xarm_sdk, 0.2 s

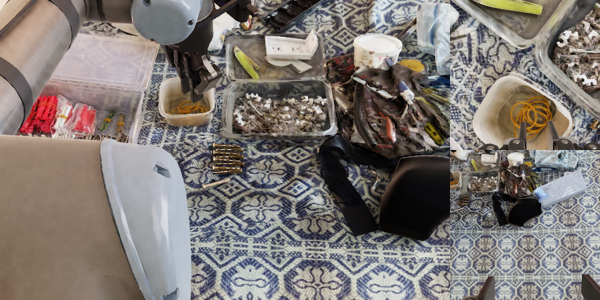R 375 -305 470, 47 1 -88, 1 -100 -1, 88. L 842 75 55, 0 0 -100, -77 -64 0, 24. Camera 158 -8 769, 62 3 -79, 3 -100 -1
right.set_servo_cartesian([375.3, -305.2, 469.7, -179.3, -28.1, 0.0])
right.set_gripper_position(850)
left.set_servo_cartesian([842.0, 75.1, 55.3, 179.9, 0.0, -50.3])
left.set_gripper_position(230)

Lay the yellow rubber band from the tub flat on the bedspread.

left.set_servo_cartesian([842.1, 76.1, 42.1, 179.9, 0.0, -50.3])
left.set_gripper_position(111)
